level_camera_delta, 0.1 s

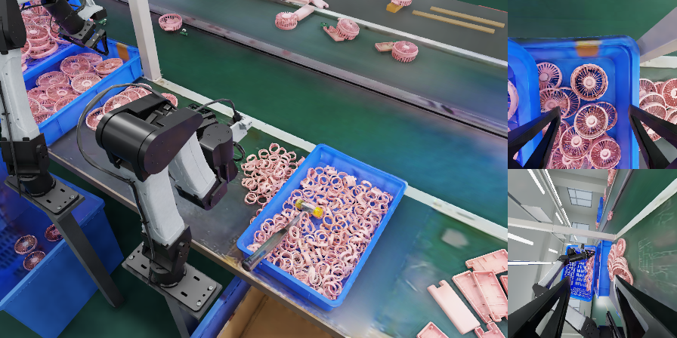R -133 607 695, -40 -1 92, 13 99 7, 62. L -490 641 1062, 21 93 31, 86 -2 -51, 97. Camera 775, 0 75 66, 100 0 0

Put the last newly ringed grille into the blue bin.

R500500500500500500499 L499484492503500500501
